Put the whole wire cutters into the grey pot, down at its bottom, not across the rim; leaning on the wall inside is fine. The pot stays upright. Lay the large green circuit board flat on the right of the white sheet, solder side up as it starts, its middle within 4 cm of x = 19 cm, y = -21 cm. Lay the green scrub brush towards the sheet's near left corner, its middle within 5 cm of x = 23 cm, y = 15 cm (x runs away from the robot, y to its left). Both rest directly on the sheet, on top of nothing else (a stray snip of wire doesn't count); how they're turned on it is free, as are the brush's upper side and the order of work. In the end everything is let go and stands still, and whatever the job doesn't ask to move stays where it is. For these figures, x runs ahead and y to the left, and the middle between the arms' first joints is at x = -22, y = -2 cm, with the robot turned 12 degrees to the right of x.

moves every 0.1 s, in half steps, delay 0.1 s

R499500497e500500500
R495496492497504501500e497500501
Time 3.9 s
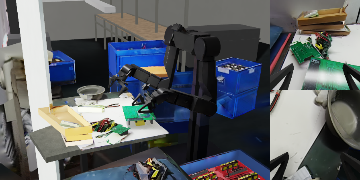C520 R461681748446583483428465560099e552677765 L498665637412535468465497594099e611678667

R492494482494506500500e495500502
R489492472494506500500e492498504
R487494465492510499500e489498507
R489496455491510497500e489498507
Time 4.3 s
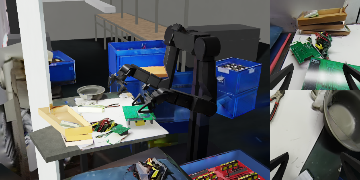C520 R459679744444581483433468567099e551677766 L498665637412535468465497594099e611678667

R491498450489510496500e486498508
R492498446487512495500e486498508
R497502444487512495500e486498508
R501504439486512493500e485498507
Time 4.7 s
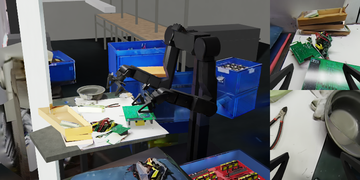C520 R457677735444581483441476577099e548677767 L498665637412535468465497594099e611678667

R505508440486514491500e484496509
R508512443488514491500e485496507
R514516443489512490500e485496507
R519518447489514490500e485496505
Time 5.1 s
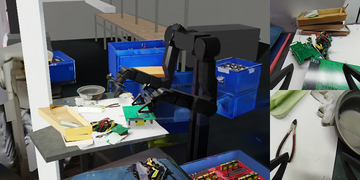C520 R459679725447583482452488587099e546676769 L498665637412535468465497594099e611678667

R521520454493512491500e485496505
R524522458493510489500e488496504
R522522463493510489500e486496503
R520520469495510492500e489496502
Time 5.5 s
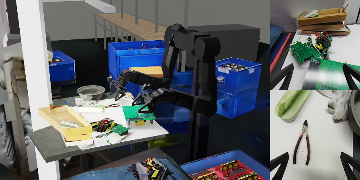C520 R463682717450585482461496592099e543676769 L498665637412535468465497594099e611678667

R517518476498508493500e491498501
R515516482498504493500e493498502
R509510488e495498502
R502506494e496498500
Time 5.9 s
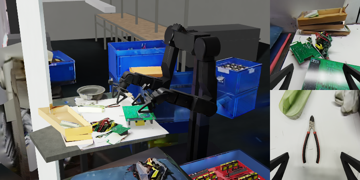C520 R466684714452586483465499594099e542675770 L498665637412535468465497594099e611678667

R499504497
R499504497
R499504497
R499504497
hold
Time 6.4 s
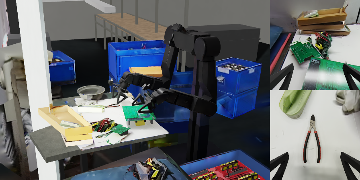C520 R466684714453587483465499594099e542675770 L498665637412535468465497594099e611678667

hold
hold
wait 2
R489510494500502500468
R484518490500502500468
